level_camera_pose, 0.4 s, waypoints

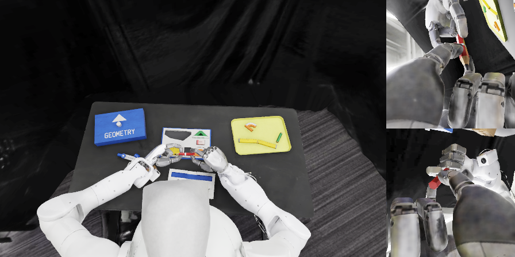R -8 1008 349, -86 32 40, 3 81 -58, 15, tips -41 -85 195, -40 -105 195, -22 -77 99, -3 -78 93, 16 -85 82. L -54 1008 350, 97 23 -1, -4 19 98, 10, tips -43 83 193, -46 100 192, -28 75 100, -8 77 94, 9 86 86. Camera 1154, 0 90 43, 100 0 0
R498752337414532540503581442015t500500500i500500500m500500500r500500500l500500500 L486752337597523499496519598010t500500500i500500500m500500500r500500500l500500500

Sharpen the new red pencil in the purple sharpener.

R497752337414532540503581442001t501499499i501502499 L486752337597523499496519598001
